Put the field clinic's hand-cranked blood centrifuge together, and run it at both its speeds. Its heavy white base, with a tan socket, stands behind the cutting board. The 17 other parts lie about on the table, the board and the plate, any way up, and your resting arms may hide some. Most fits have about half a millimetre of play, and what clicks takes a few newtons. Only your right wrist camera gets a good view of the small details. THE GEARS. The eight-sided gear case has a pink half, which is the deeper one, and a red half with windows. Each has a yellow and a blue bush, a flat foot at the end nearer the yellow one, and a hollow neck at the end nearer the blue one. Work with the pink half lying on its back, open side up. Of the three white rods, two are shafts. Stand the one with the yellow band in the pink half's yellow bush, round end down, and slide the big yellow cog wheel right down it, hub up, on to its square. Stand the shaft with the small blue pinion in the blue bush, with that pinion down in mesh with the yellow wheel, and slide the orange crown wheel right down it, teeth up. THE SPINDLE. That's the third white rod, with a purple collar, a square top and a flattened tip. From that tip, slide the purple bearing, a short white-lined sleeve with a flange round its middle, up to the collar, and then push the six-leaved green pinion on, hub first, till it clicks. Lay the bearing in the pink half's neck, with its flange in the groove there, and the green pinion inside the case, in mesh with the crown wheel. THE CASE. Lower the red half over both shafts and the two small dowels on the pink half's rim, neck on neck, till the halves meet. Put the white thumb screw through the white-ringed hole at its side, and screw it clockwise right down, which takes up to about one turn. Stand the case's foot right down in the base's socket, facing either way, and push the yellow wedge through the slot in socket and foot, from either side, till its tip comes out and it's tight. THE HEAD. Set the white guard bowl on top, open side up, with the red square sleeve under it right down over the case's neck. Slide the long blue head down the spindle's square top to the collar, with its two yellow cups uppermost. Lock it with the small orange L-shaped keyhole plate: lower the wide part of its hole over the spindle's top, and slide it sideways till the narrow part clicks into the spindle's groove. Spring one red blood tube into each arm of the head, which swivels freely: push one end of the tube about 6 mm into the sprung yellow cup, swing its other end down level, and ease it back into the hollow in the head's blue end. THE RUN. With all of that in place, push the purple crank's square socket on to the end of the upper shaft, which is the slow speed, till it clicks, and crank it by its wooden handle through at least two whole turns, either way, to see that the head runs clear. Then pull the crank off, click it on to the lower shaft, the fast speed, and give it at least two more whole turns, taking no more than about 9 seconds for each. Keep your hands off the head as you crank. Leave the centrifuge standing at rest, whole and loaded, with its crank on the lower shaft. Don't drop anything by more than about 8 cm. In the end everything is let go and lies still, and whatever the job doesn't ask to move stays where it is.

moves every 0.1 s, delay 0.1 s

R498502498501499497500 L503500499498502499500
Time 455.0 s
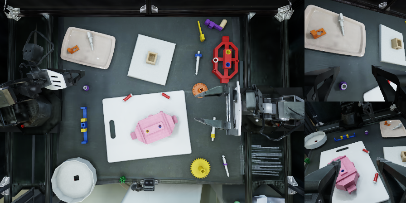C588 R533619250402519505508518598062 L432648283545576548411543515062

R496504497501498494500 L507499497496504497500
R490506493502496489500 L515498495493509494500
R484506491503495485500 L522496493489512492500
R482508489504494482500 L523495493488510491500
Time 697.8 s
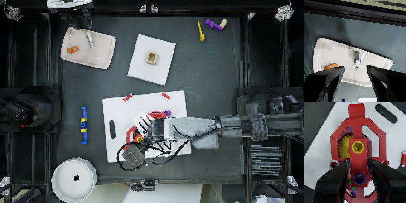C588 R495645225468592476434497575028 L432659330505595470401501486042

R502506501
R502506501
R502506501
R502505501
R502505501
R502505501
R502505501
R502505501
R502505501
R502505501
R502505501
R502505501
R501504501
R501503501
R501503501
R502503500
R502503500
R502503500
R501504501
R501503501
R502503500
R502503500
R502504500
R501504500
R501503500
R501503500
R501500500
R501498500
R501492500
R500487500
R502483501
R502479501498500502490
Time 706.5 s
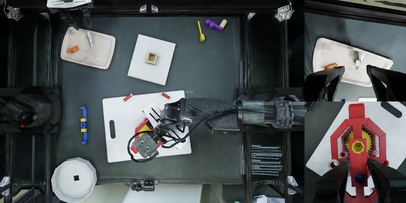C588 R502638228469588464433507574028 L432659330505595470401501486042

R496508497
R498509496
R499510496
R500510496
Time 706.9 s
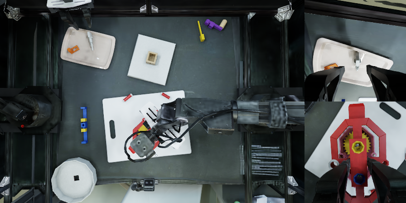C588 R501639228469588464433507574028 L432659330505595470401501486042

R501510496
R501510496
R502511496
R503511495
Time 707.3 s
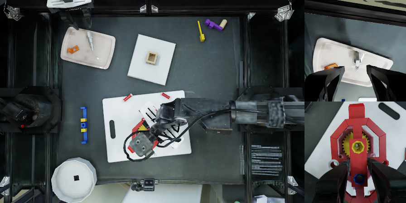C588 R500639228468588464434506575028 L432659330505595470401501486042

R504510495
R504511496500498497490
R505511495500498497490
R504510496
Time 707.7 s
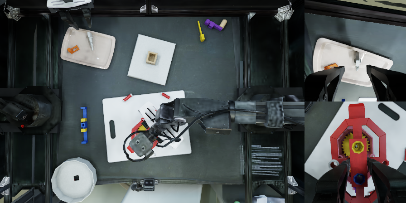C588 R500640228468588464433506574028 L432659330505595470401501486042

R504509496
R504509496
R504508496
R504508496
R504507496
